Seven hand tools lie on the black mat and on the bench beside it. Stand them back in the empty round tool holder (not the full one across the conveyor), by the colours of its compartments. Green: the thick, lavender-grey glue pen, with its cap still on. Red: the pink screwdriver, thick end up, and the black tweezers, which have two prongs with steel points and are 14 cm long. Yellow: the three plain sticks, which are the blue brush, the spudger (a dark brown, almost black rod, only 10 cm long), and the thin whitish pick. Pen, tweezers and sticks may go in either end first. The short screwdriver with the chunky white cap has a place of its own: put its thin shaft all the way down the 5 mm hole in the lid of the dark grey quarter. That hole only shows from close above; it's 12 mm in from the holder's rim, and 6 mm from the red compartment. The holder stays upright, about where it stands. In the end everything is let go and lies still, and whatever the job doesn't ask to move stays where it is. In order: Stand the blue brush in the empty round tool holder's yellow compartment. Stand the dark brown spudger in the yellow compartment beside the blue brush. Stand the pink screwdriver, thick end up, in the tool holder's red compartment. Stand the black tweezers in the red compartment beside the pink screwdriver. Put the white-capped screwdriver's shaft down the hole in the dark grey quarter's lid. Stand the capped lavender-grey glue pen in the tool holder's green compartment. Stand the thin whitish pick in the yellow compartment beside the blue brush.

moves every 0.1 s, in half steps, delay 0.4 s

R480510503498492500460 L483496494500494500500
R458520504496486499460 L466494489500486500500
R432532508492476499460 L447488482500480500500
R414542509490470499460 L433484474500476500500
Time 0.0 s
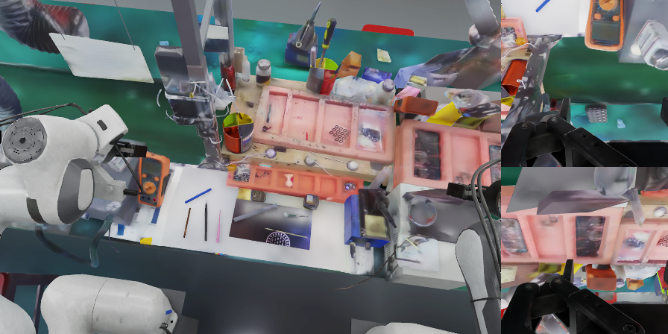C565 R622688322508587549401500516087e584646176 L421692349507590544401500515088e412646201

R418540506492470499460 L435482471500478500500
R416540506492468499466 L432480468500478500500
R416540506491466497476 L432480468500478500500
R410542507491464497485 L428478466500476500500
R432532508494472499495 L448482473500482500500
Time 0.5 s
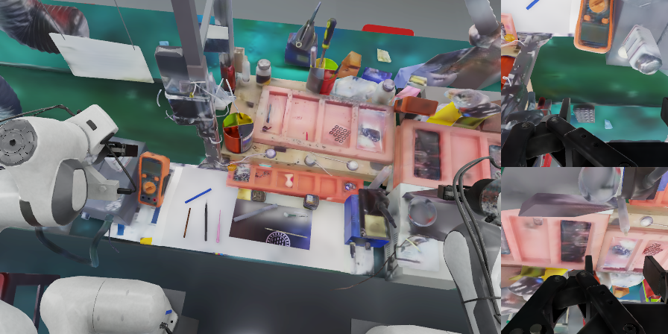C565 R614692323504589546400501507049e588646176 L414692348503589545400500507088e416646200

R433532510494472499500 L445480472500482500500
R429534513494470499500 L441480472498480500500
R417540514493468497500 L431478470498478500500
R433532514495474497500 L446480474498482500500
R431532514497474496500 L446480474498482500500
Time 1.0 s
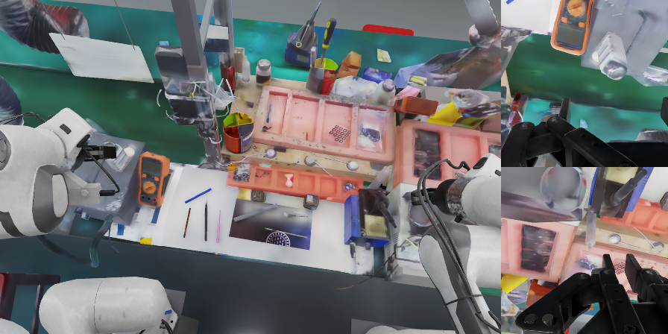C565 R599700324497591541401502489019e595643178 L403689344498589545400500495088e421650197

R427534515497472496500 L441480472498482500500
R416538517495468497500 L433478470498478500500
R433530514496474499500 L446482474498482500500
R431534514496472499500 L444482474498482500500
R428534517495470497500 L441482472498482500500
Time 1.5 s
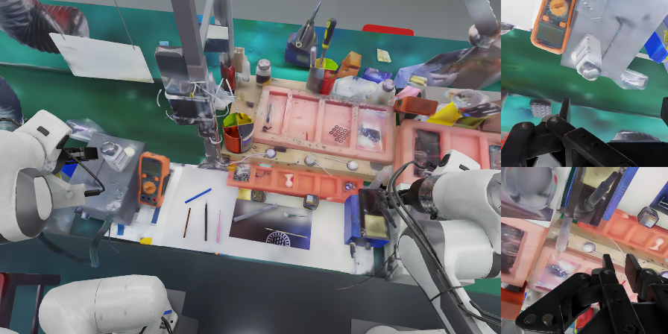C565 R587706325494593535404503473019e600639183 L393687341493589545401500485088e425651196

R416536519495466497500 L431480470498478498500
R432524518497474496500 L446482476498482498500
R430526519495474497500 L448484477498482498500
R424528521495472497500 L450484479498482500500
R412532521495468497500 L444484478496478501500
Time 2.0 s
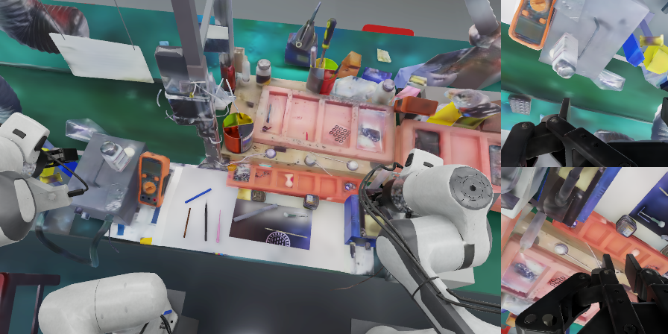C565 R574713326491595530410504458019e603633190 L383685337488589544403500475088e429651196

R430526520497474496500 L455486484496482501500
R428528521495474497500 L459488486496482499500
R424530521495472497500 L464490489496482499500
R412534521495468495500 L464490487496482499500
R428526519497474496500 L470492490496486499500
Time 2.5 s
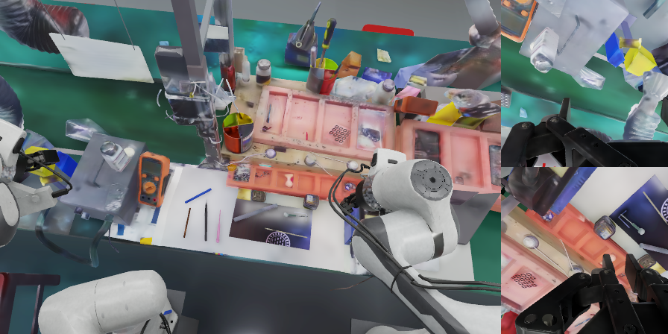C565 R561719327490596525418506444019e604628201 L374683333484588544406500465088e433651197

R424528521497474496500 L479492493496490501500
R422530522497472496500 L485494496496492501500
R412536521495468495500 L490494498498494500500
R430528519497474496500 L490494498
R426530521497474496500 L490492498
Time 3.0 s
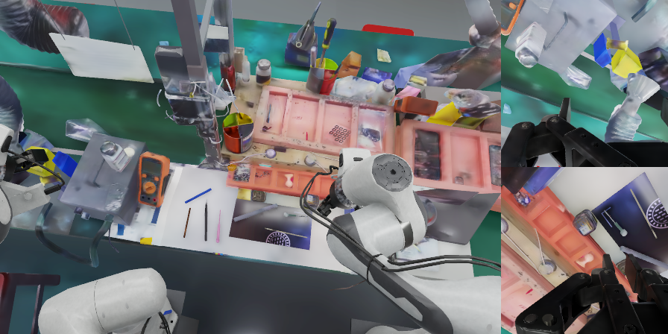C565 R549725328490597520428507431019e601622213 L369682331481589542409501458088e435649198

R423532524497472494500 L491494497
R412536523497468494500 L496496499
R430528520499474494500
R429532523501472494500
R425532525501470492500
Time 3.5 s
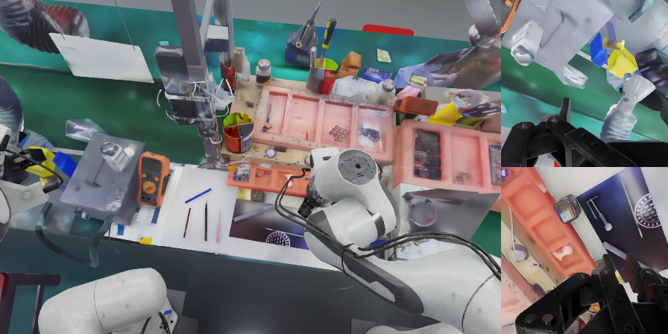C565 R536731330491598516439507421019e596620225 L368681331480589542410500456088e435649199

R415536525501466492500
R431528522501474494500
R427532523501474494500
R425534525501470494500
R413536525501466492500
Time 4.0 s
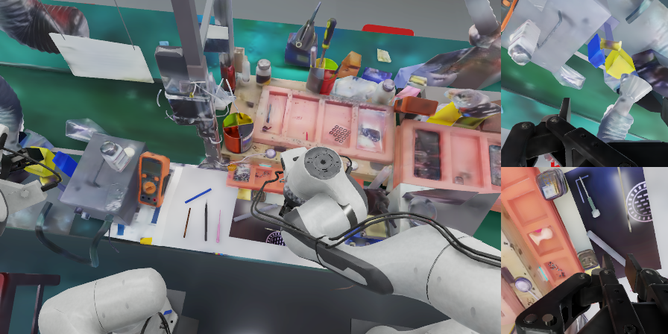C565 R523737331493599512453507412019e590619237 L367681331479589541411500455088e435648199

R431528522501474494500
R427532523501474494500
R425534523501472492500
R415536525503468491500
R432528520501474494500
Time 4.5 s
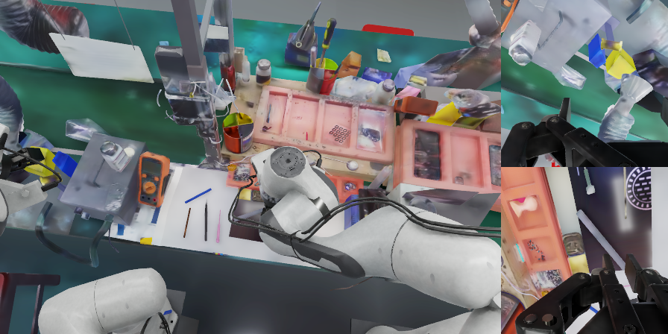C565 R510744333496599510468508406019e582621249 L367681331480589541411500455088e435648199

R428532521501474492500
R426532521501470490500
R416536523500466488500
R434528518501474492500
R430530520501474492500
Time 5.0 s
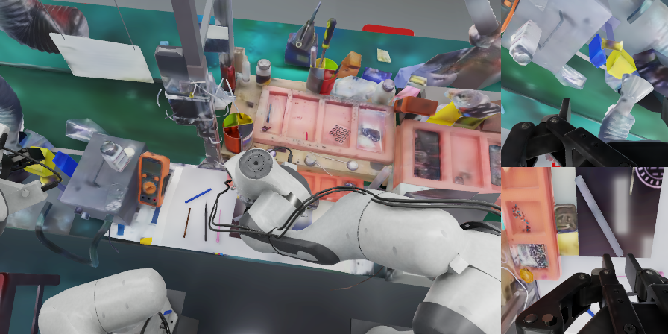C565 R497750335498599510483510402019e574625260 L367681331480589541411500455088e435648199

R429532523502472490500
R419534524502468488500
R434526520502474490500
R431530522503474491500
R427532525503472491500
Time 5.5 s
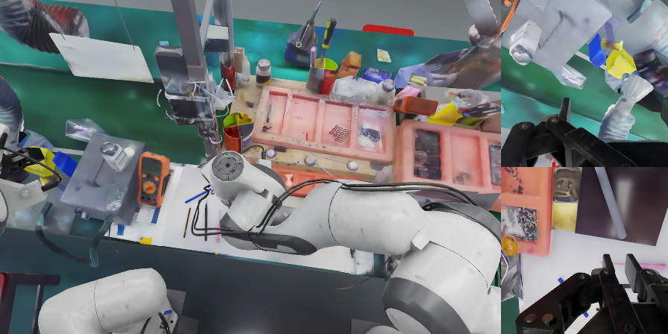C565 R485756336501599511499511401019e567631269 L367681331480589541411500455088e435648199

R417536528502468490500
R435528524503474491500
R429530527503474491500
R426532529505472491500
R418534532504468489500
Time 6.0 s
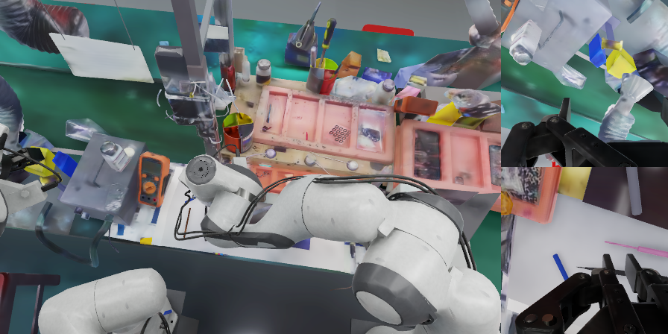C565 R472762338504599512515512402019e558639275 L367681331480589541411500455088e435648199

R433528528503474491500
R438528530503476491500
R446524534503478493500
R450518534503480493500
R454516531503482493500
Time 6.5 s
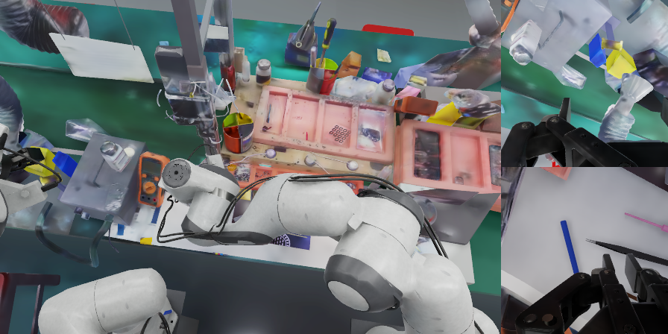C565 R460769341506599514531512406019e550649281 L367681331480589541411500455088e435648199

R461512526503484493500
R467510523503486495500
R473506522503488495500
R477504522503488495500
R481504519503488495500
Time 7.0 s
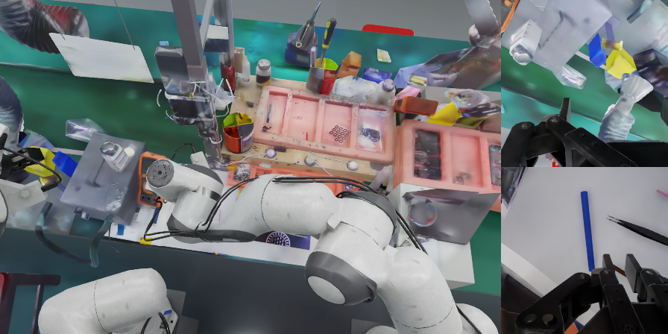C565 R451774344507599515542511410019e543659284 L367681331480589541411500455088e435648199

R481504519503490495500
R480504517503490495500
R486500514503492495500
R490498514504494497500
R496496511504494497500
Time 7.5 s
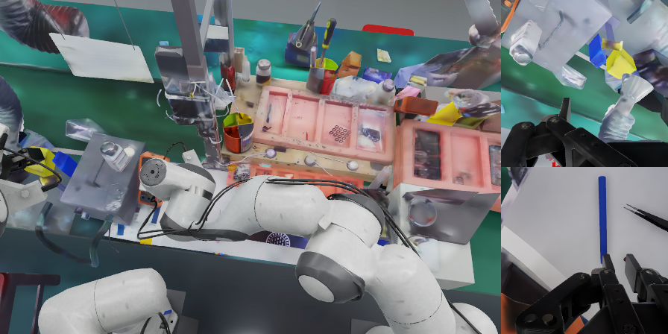C565 R447776346507598516547511412019e540665285 L368681331480589541411500455088e435648199

R499494510504496497500
R499494510504496497500
R499494510504496497500
R499496508
R501498504
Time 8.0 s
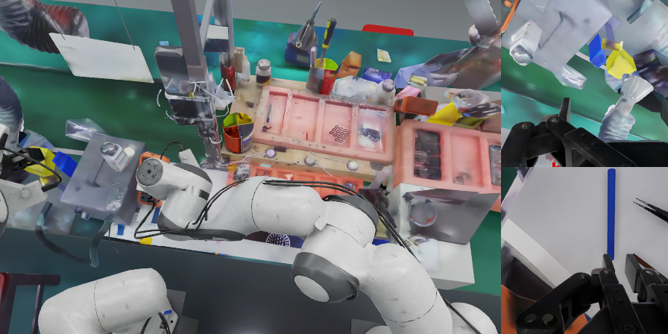C565 R445777347507598516548511413019e539667285 L368681331480589541411500455088e435648199

hold
hold
hold
hold
hold
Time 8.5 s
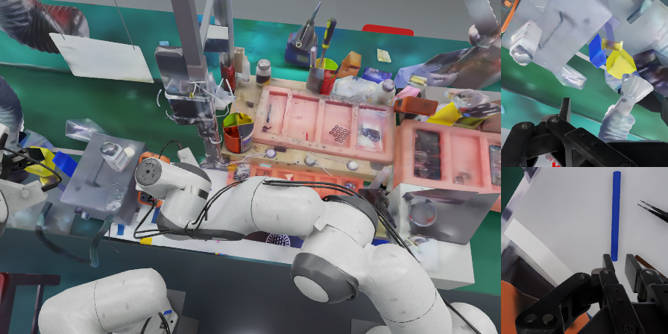C565 R444776348508598518550511414019e538667285 L368681331480589541411500455088e435648199

R500506502
R500510502
R500514502
R500516502
R498518502
R496516503
R494518503
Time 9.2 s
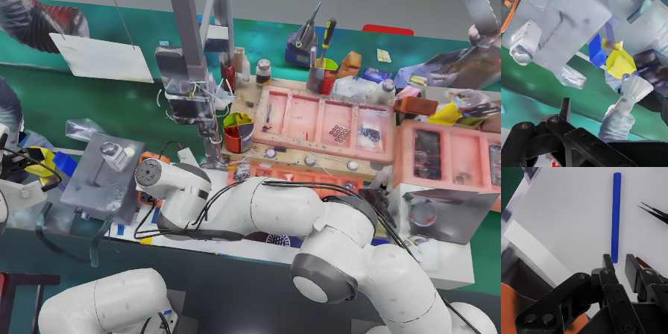C565 R445777348508598518550511414019e538668285 L368681331480589541411500455087e435648199

R494518503
R492516503
R492518503
R490518501
R490518501
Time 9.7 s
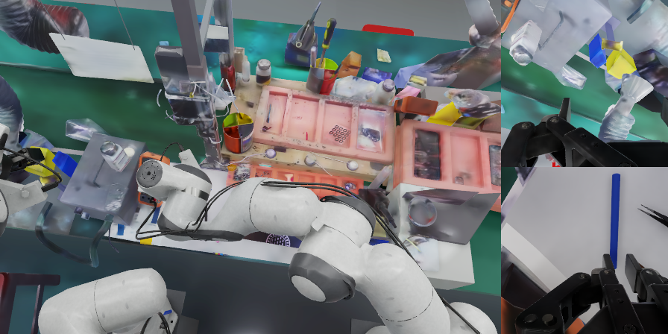C565 R446780348509598517550510414019e538669285 L368681331480589541411500455087e435648199

R490518503
R490520503
R490518503
R490520503
R490524503
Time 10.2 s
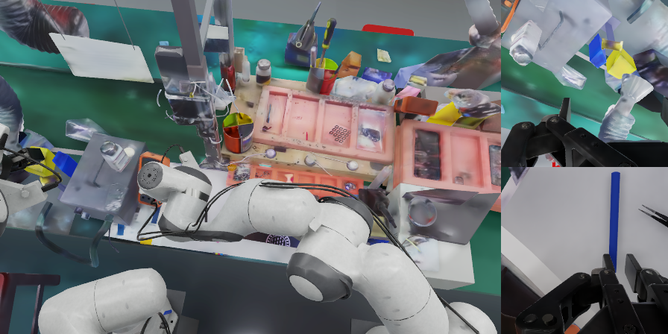C565 R446783348510598517550510414019e537671285 L368681331480589541411500455087e435648199

R490526501
R500500500500500500500
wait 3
R498498498
R495498497
R491498495
R489500492
R491502493
R493504495
R496504499
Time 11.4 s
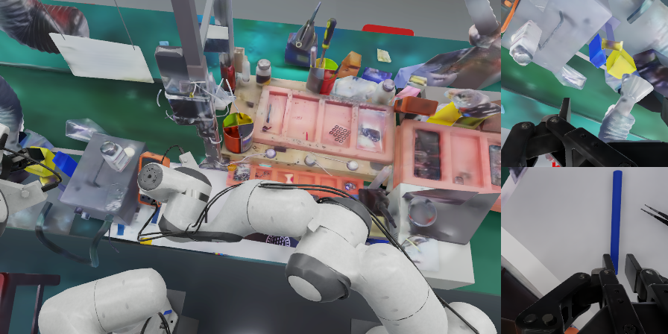C565 R446783348510598518551510414019e536672285 L368681331480589541411500455087e435648199

hold
hold
hold
hold
hold
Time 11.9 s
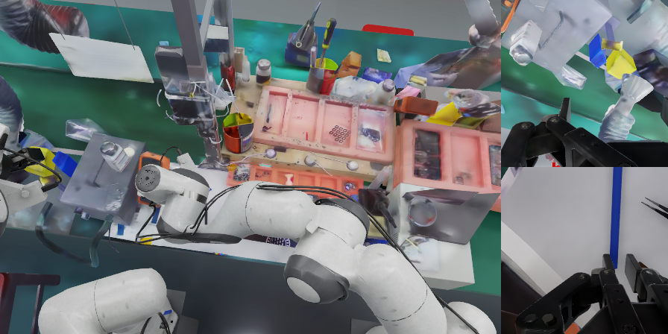C565 R445784347510598518551510415019e536673285 L368681331480589541411500455087e435648199

R500502498500500500481
R500502498500500500481
R500502498500500500485
R500502498500502500492
R500502498500502500492
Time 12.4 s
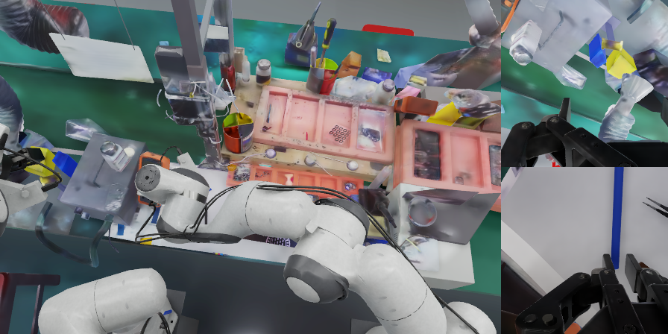C565 R444784348510598518551510415017e536673285 L368681331480589541411500455087e435648199

R500502498500502500492
hold
hold
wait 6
R506478497
R509454495498500502492
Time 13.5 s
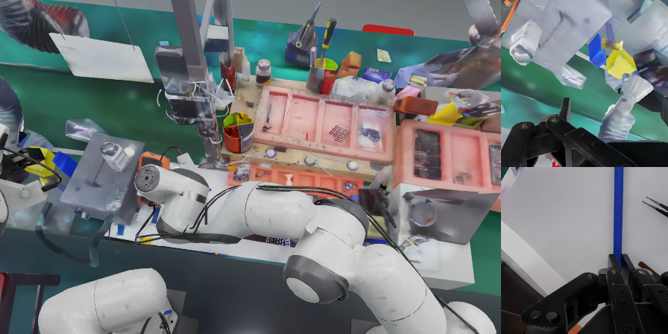C565 R444784348511598518551510414008e536673285 L368681331480589541411500455087e435648199

R529424479497504509492
R552394466498506514492
R579374450497508521492
R604366436498510525492
R597398443499508518492
R614404449497508521492
R621408456496508527492
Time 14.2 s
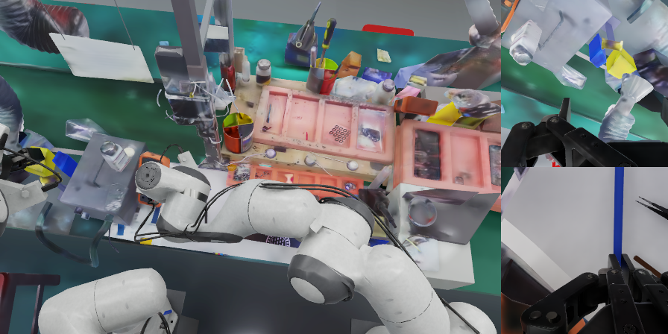C565 R445777347507598517548512413008e539667284 L368681331480589541411500455087e435648199

R623414474493508531492
R628418491494504529492
R624424502496502527492
R613434511496500529492
R604440517496498529492
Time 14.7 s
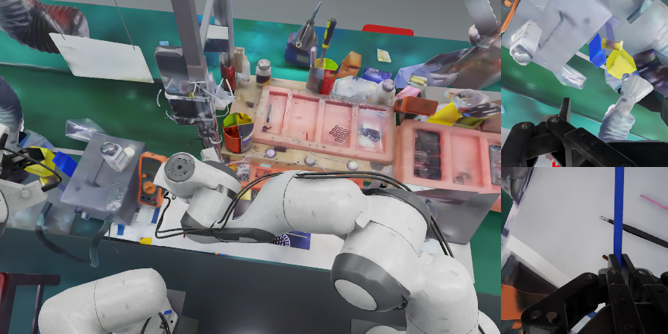C565 R457761341494599514538515409008e554645280 L368681331480589541411500455087e435648199

R599444524498498529492
R594448533498498529492
R589448539500498528492
R585450544500498526492
R577450553500498526492
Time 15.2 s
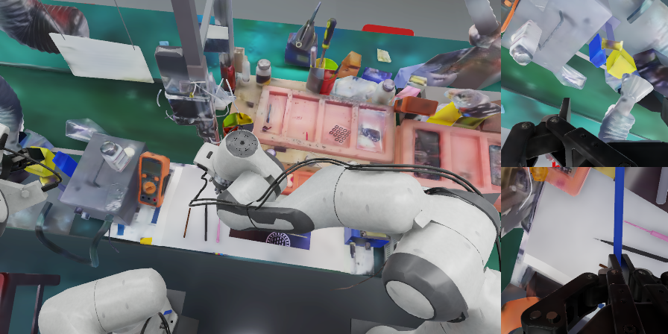C565 R475750346476597507529514405008e571633275 L368681331480589541411500455087e435648199

R569448556500498526492
R563448557498496525492
R550444563496494525492
R535438570496494525492
R521438576494494527492
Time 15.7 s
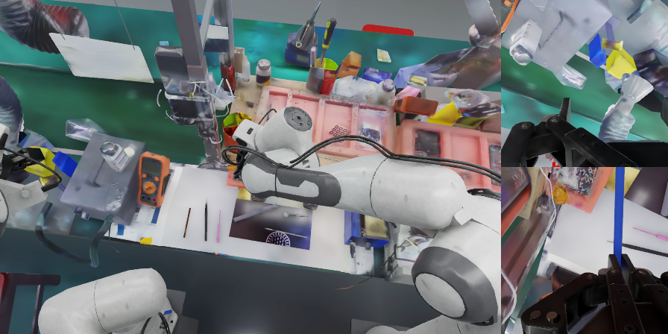C565 R489743356458591502523513403008e581630274 L368681331480589541411500455087e435648199

R506442582492494527492
R499444585492494527492
R491446590492494527492
R488446593492494527492
R486444593492494527492
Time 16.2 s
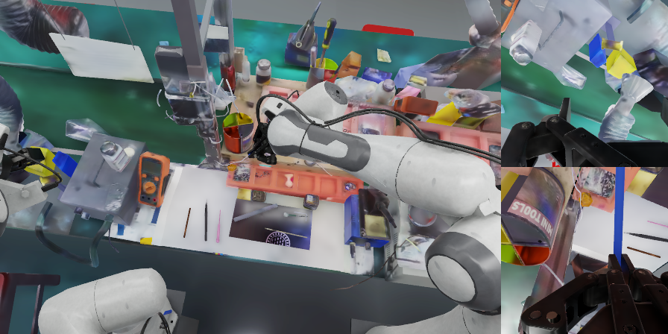C565 R498734369445584498519510402008e588631278 L368681331480589541411500455087e435648199

R484446595492496526492
R488458570495496519492
R490462566494498517492
R488464558494498515492
R488462556496498513492
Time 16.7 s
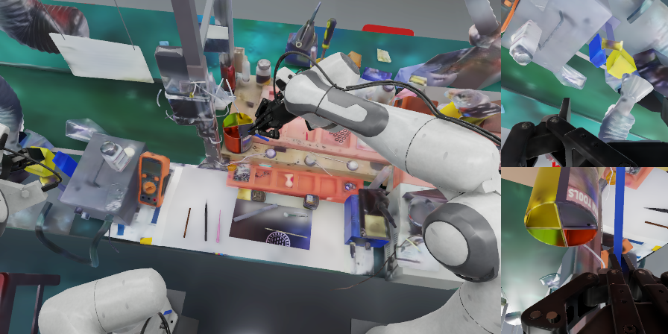C565 R497726384434575492518505402008e592638288 L368681331480589541411500455087e435648199

R490464552498498510492
R492472542499498506492
R495476535499498504492
R498480531
R500480528500498502492
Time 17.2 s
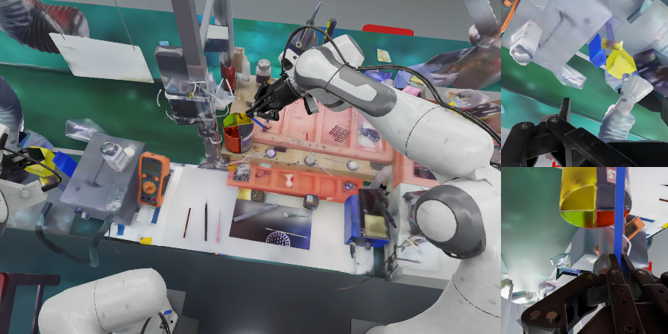C565 R495720394426566488518501402008e593647297 L368681331480589541411500455087e435648199

R502482528
R504482526502500502492
R504484526
R505484521502500500492
R506486515
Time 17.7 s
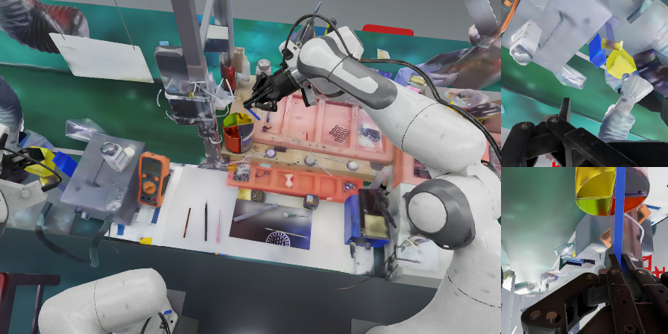C565 R493717399423562485518499402008e593652302 L368681331480589541411500455087e435648199

R506490511
R507492507
R507492505503498495492
R509492505505498495492
R509492505
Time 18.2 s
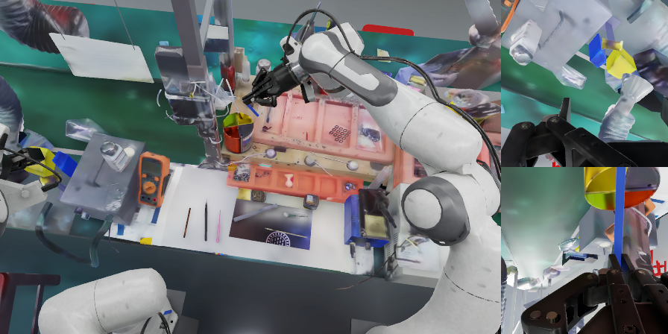C565 R493716402421560485517498401008e592655304 L368681331480589541411500455087e435648199

R507494503
R504496499
R504498497
hold
hold
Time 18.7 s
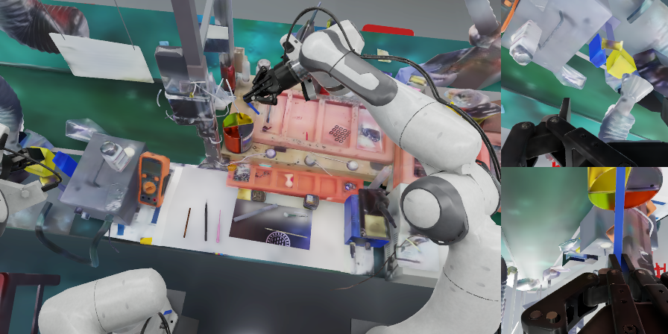C565 R493715403422561486518499402008e592656304 L368681331480589541411500455087e435648199

hold
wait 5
R499502496
R499504496
R500502498
hold
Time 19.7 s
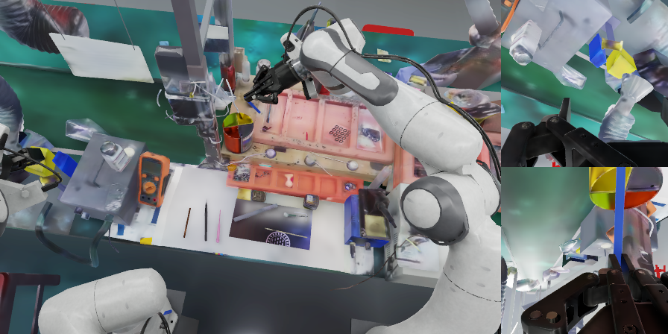C565 R494714404422562486518500402008e592655304 L368681331480589541411500455087e435648199

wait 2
R492498499498500510492
R484498498497500519492
R473496498495500531492
R466496501494500541492
R464506505495500549492
R463520512495502551492
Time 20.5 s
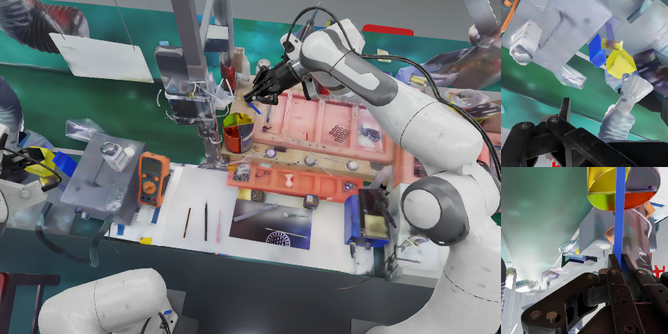C565 R494715403422561485518499402008e592655304 L368681331480589541411500455087e435648199

R474544514498502541492
R484562516500502528492
R492566517503504520492
R496558517504504516492
R498546514504504514492
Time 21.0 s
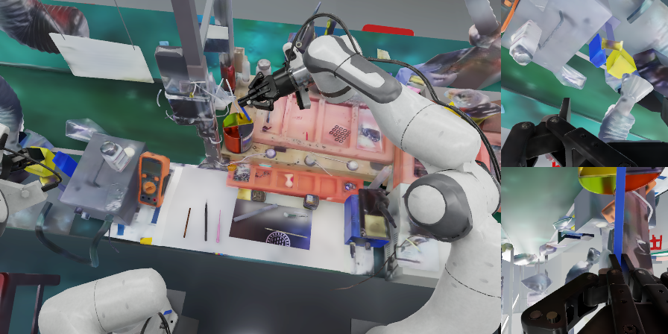C565 R489717400413545482519497402008e595659306 L368681331480589541411500455087e435648199

R498522514504504514492
R500518514504504514492
R500514516504504512492
R498516516504504512492
R498516514504504512492
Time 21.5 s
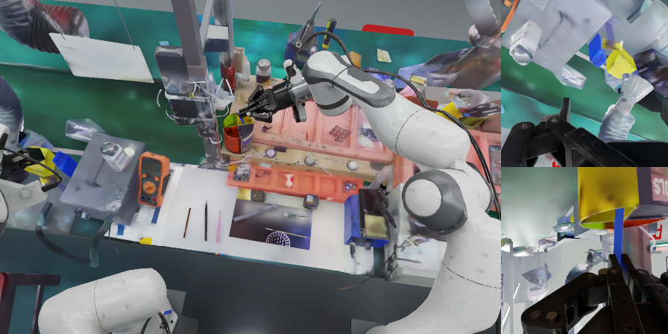C565 R489730400411541481519497402008e597666310 L368681331480589541411500455087e435648199

R498516514504504512492
R498516514504504512492
R498514514503502510492
R498514516505502509492
R498510516505504509492
